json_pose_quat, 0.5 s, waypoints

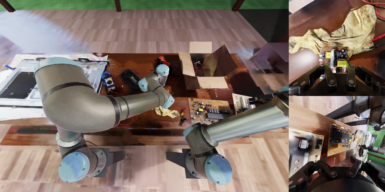R 382 -739 134, 16 70 -70, -4 71 70, 87. L 481 -98 35, -1 0 -100, 50 87 0, 56. Camera 75 2 775, 48 1 -88, 1 -100 -1
{"right": {"position": [0.382, -0.739, 0.134], "rotation": [0.082, 0.014, 0.921, 0.381], "gripper": 0.087}, "left": {"position": [0.481, -0.098, 0.035], "rotation": [0.004, -0.260, -0.966, 0.000], "gripper": 0.056}}

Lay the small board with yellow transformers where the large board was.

{"right": {"rotation": [0.080, 0.015, 0.922, 0.380], "gripper": 0.088}, "left": {"position": [0.478, -0.099, 0.066], "rotation": [0.001, -0.259, -0.966, 0.001], "gripper": 0.016}}
